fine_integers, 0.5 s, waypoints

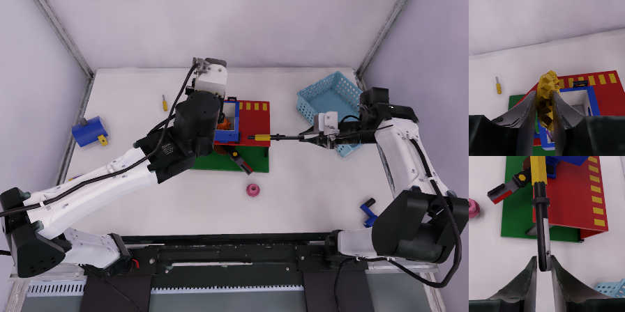R 298 -219 212, 23 88 -42, 91 -4 42, 13. L 345 37 341, 99 -9 -13, -10 -99 -12, 14. Camera -89 -10 837, 47 -2 -88, -2 -100 1
29836,-21875,21164,-14598,-18237,-13573,1343,34541,3705,34076,-23295,2493,-20599,1387

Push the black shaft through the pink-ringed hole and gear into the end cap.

33992,-21980,22392,-15102,-18530,-14490,0,33844,2342,30441,-22437,2034,-18778,0
